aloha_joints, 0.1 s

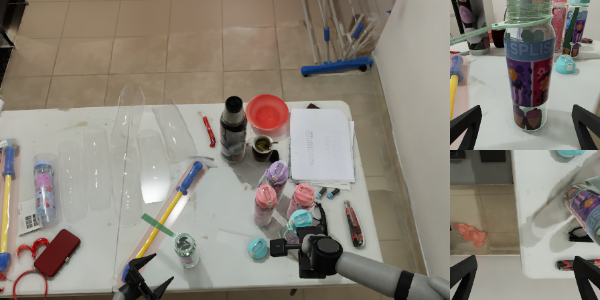R joints -53 73 -75 -141 -6 59 -58, 297 -185 229, -3 -1 -100, 100 -2 -3, 89. L joints 2 70 -55 -83 42 -65 -24, 298 235 112, 64 -76 -10, -76 -65 -2, 87. Camera 20 31 1354, 48 1 -88, 0 -100 -1
[0.032, 1.229, -0.952, -1.443, 0.731, -1.139, -0.421, 0.97, -0.933, 1.273, -1.307, -2.459, -0.103, 1.029, -1.010, 0.99]

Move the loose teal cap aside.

[0.054, 1.196, -0.930, -1.404, 0.757, -1.161, -0.468, 0.98, -0.933, 1.273, -1.307, -2.459, -0.103, 1.029, -1.010, 0.99]
